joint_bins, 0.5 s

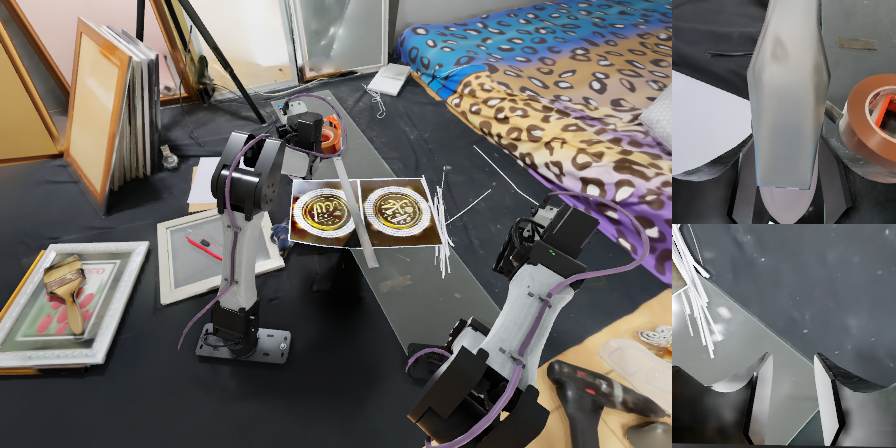R joints -37 42 34 -40 -10 -10, 185 -339 129, 64 -26 -72, -38 -93 0, 33. L joints -12 123 78 30 -44 -10, 575 227 124, 82 54 -19, 55 -84 -2, 43. Camera -194 10 722, 61 6 -79, 10 -100 0

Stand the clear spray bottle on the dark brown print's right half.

128 128 128 128 128 128 96 126 114 145 92 129 128 0
